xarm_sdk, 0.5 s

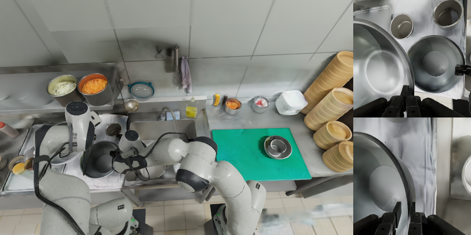R 369 349 403, 3 42 -91, 0 -91 -42, 19. L 351 453 695, 11 35 -93, 4 -94 -35, 3. Camera -100 -7 1540, 56 -3 -83, -6 -100 -1
right.set_servo_cartesian([369.4, 349.4, 403.1, -155.4, -1.8, -0.9])
right.set_gripper_position(183)
left.set_servo_cartesian([351.2, 453.3, 694.6, -159.5, -6.5, -0.1])
left.set_gripper_position(27)

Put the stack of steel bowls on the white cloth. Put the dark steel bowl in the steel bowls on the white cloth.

right.set_servo_cartesian([370.0, 307.7, 428.7, -156.6, -1.5, 0.1])
right.set_gripper_position(264)
left.set_servo_cartesian([355.7, 445.0, 685.1, -159.6, -6.0, 1.2])
left.set_gripper_position(0)
